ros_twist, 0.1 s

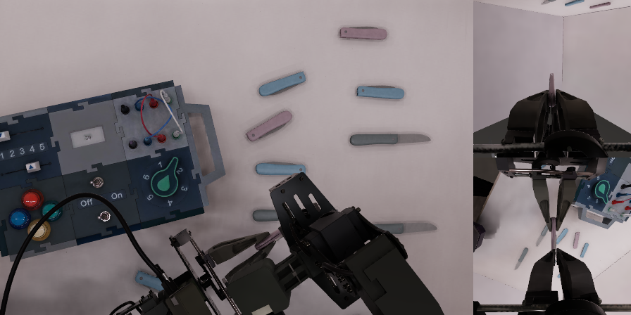R 259 -147 241, 8 5 -100, 86 50 9, 2. L 239 -112 198, 51 -86 1, 86 51 -2, 9. Camera 301 -4 844, 8 -11 -99, -4 -99 11

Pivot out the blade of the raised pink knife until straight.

right_twist: {linear: {x: 0.000, y: 0.000, z: 0.000}, angular: {x: 0.00, y: 0.00, z: 0.00}}
right_gripper: {position: 0.000}
left_twist: {linear: {x: 0.000, y: 0.000, z: 0.000}, angular: {x: 0.00, y: 0.00, z: 0.00}}
left_gripper: {position: 0.000}
